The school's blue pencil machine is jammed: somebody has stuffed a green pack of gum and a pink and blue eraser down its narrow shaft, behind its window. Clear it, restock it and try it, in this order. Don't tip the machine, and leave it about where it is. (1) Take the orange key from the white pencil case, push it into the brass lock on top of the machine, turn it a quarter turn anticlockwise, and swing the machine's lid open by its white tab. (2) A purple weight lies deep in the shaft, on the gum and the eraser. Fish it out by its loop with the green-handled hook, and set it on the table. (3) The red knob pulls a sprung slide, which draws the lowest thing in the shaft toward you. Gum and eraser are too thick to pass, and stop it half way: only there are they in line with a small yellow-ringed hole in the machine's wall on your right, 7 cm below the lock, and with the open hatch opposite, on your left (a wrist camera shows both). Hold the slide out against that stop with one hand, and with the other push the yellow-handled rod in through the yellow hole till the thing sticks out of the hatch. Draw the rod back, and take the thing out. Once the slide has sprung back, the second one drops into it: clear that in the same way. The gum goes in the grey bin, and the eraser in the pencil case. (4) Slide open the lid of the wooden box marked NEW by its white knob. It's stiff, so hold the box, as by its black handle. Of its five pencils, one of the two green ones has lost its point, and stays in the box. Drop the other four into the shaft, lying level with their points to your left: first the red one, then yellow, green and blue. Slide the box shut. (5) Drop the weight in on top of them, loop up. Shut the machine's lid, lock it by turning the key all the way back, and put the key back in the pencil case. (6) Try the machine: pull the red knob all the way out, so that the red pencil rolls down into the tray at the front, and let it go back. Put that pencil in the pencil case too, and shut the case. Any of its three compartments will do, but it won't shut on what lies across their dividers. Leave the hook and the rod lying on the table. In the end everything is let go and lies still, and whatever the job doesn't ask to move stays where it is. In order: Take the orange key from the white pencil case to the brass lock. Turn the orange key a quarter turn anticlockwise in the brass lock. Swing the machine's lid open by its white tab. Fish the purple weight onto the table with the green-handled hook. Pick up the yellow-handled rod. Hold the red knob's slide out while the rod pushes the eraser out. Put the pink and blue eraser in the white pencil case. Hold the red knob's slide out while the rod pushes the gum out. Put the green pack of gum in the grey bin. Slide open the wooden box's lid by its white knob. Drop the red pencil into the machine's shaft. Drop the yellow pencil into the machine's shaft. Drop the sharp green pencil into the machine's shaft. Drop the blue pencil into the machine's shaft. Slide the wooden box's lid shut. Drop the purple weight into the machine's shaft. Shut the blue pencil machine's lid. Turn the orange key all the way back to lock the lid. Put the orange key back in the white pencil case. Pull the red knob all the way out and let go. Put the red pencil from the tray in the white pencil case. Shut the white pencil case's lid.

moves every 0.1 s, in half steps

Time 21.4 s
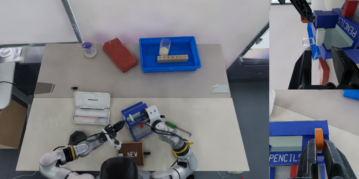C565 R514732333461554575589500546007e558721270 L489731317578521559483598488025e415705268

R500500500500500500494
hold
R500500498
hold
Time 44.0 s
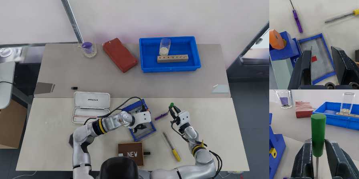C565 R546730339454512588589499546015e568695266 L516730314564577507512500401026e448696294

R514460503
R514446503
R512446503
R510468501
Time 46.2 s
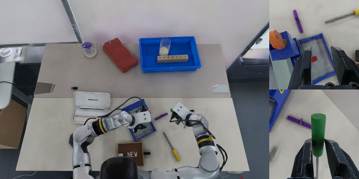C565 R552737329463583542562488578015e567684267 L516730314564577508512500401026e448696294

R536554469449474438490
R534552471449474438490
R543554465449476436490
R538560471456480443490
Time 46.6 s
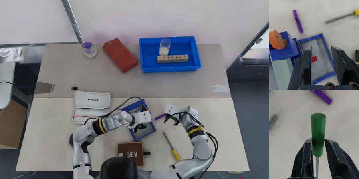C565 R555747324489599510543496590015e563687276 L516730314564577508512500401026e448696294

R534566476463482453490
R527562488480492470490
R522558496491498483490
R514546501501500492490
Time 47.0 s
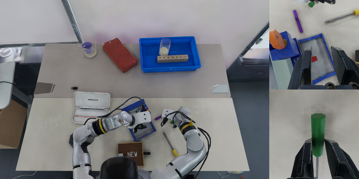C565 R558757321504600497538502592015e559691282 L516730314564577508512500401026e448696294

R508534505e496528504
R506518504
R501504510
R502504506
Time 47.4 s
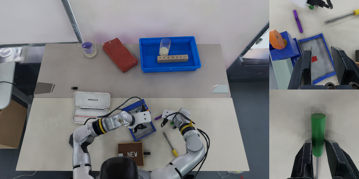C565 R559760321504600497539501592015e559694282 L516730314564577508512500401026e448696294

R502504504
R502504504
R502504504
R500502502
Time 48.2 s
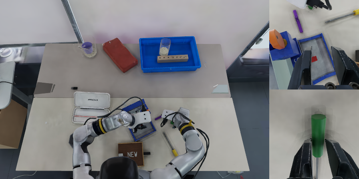C565 R558761322505600498538500593022e559694283 L516730314564577508512500401026e448696294

R502502500500498498508
R504500498
R504500498
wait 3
R500472500
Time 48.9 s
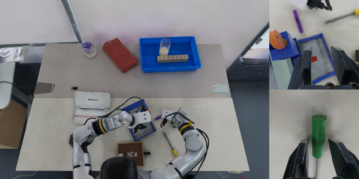C565 R559760322506600498537500593026e559694282 L516730314564577508512500401026e448696294

R500446500
R497434490498484502500
R492442477496466504500
R491466463494440506500
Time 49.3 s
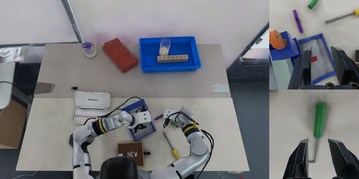C565 R560750319506600498527500596026e562688278 L516730314564577508512500401026e448696294

R487486457494424506500
R484498453491414507500
R482502450491412507500
R482502448491412507500
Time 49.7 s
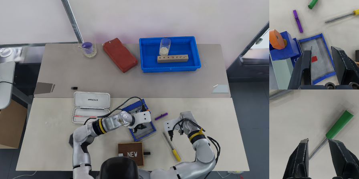C565 R559749311504600496480504598026e565685271 L516730314564577508512500401026e448696294

R486500447491414507500
R486500447491414507500
R488502447491414507500
R488502447491414507500
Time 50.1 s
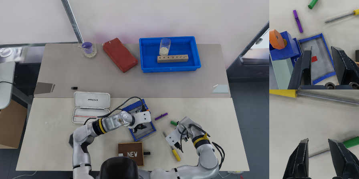C565 R558748303503600494435506576026e567684267 L516730314564577508512500401026e448696294

R488502445491414507500
R488502445491414507500
R488502445491414507500
R490500445492414505500
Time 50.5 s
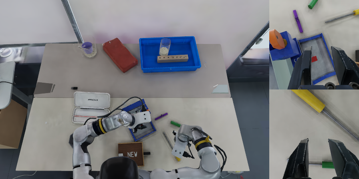C565 R556748294503600492407505535026e567682264 L516730314564577508512500401026e448696294

R492498445490414505500
R492500445490414505500
R494500443490414505500
R496500444492416505500
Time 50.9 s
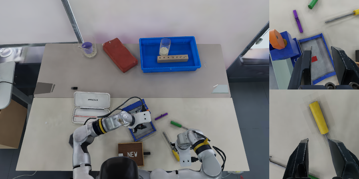C565 R555748285503599490401502485026e568681261 L516730314564577508512500401026e448696294

R498500444492414503500
R499500464494444502500
R501500482496472498500
R498502494496494500500
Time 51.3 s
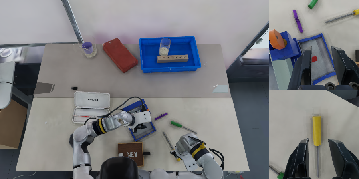C565 R555747280506599490410501457026e568680258 L516730314564577508512500401026e448696294

R496502494
R496502494
R496502494
R496502496
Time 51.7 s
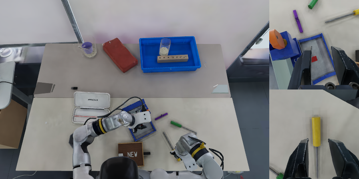C565 R555748280506599489410501456026e568680259 L516730314564577508512500401026e448696294

R498502498
hold
hold
hold
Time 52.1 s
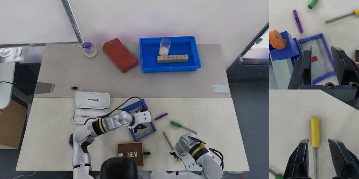C565 R555748280506599488410500456026e568680259 L516730314564577508512500401026e448696294

hold
R500520500
R502536500500498500500
R504542502
R504536504
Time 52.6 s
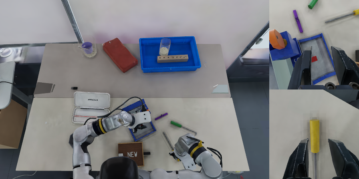C565 R554753279505599487411499455026e568682261 L516730314564577508512500401026e448696294

R504530504
R506526502
R506522502
R504516502
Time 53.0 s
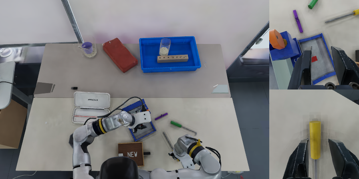C565 R554757280505599488411499455026e568683263 L516730314564577508512500401026e448696294

R504516502
R504516500
R506518500
R506512500
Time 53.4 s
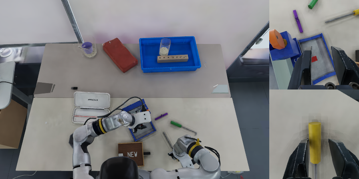C565 R554760280505599488411499455026e568684264 L516730314564577508512500401026e448696294

R504506500
R504502500
R504502500
R504502498
R504502498
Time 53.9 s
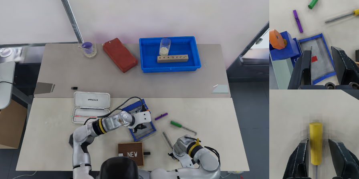C565 R554761280505599488411499455026e568685264 L516730314564577508512500401026e448696294

hold
hold
hold
hold
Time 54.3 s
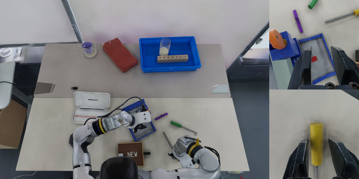C565 R555761280505599488411499455026e568685264 L516730314564577508512500401026e448696294

R500500500500500500481
R500500500500500500481
R500500500500500500491
R500500500500500500493
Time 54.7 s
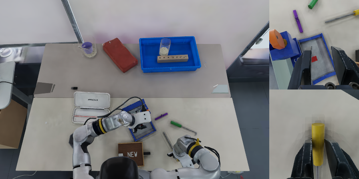C565 R555761280505599488411499455015e568684263 L516730314564577508512500401026e448696294

R500500500500500500493
R500500500500500500493
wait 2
R500466500500502500490
R500434502500506500490
R498426506500538502490
R493442508498566504490
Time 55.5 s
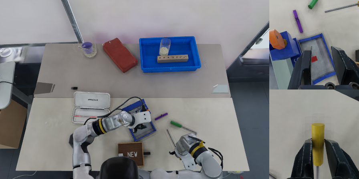C565 R557752281507599489406502467015e568681260 L516730314564577508512500401026e448696294

R495460512498588506490
R493466519500594506490
R492476521502596506490
R492482523502598506490
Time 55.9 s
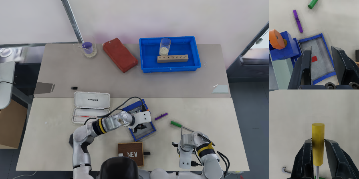C565 R557746283500599487402502520015e568680258 L516730314564577508512500401026e448696294

R494492524502598506490
R496496526502598506490
R498498528502598504490
R500498528502598504490
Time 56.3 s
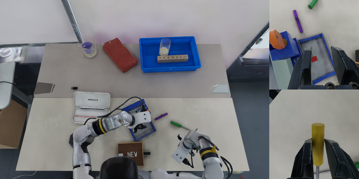C565 R558746287493599491429501571015e568679255 L516730314564577508512500401026e448696294

R498500528502598504490
R498500528500598504490
R500500530500598504490
R502500528498598504490
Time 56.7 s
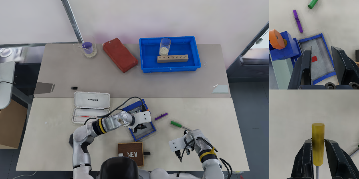C565 R559747292488599496480501598015e568679254 L516730314564577508512500401026e448696294

R504500530496598504490
R503498534494598504490
R503498538491596507490
R503496538489596511490
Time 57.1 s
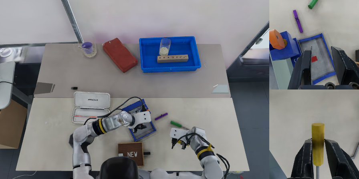C565 R560748296486599498536507593015e568680257 L516730314564577508512500401026e448696294

R505496538485594515490
R505494540483594519490
R509494545484594523490
R508492547486594527490
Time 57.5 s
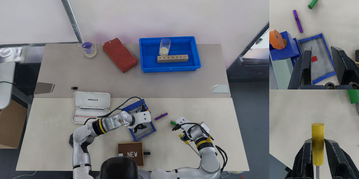C565 R562749302475597497578522559015e567684265 L516730314564577508512500401026e448696294

R506492553492594529490
R504492552494594532490e493536534
R506492557497594534490e494538528
R505488563503592536490
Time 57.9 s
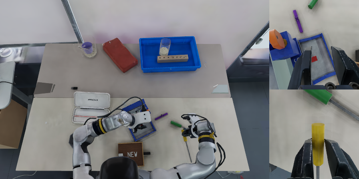C565 R564750308462592507592538508015e566690271 L516730314564577508512500401026e448696294

R508478577515592535490
R509486569515592535490
R506488575518592533490
R502486582522592534490
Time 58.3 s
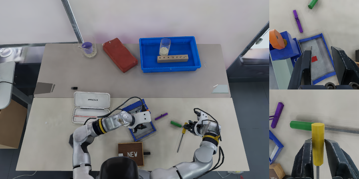C565 R567752318460586533577551462015e565696273 L516730314564577508512500401026e448696294

R484480607526586532490
R468472626528582528490
R456446657536574523490
R465450646531572518490
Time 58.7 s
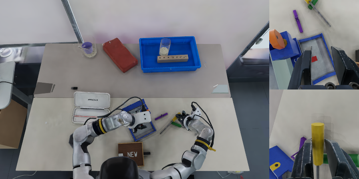C565 R558755336466577555549564441015e560714273 L516730314564577508512500401026e448696294

R477462617521560512490
R486464601518542501490
R472482576512520499490e452506547
R473492560508510497490e461494543
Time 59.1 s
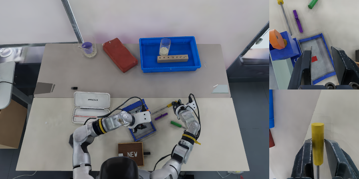C565 R553753351478572566533569436015e551721279 L516730314564577508512500401026e448696294

R485492533506502498490
R499490518
R497480514508500499490
R497474516508500499490
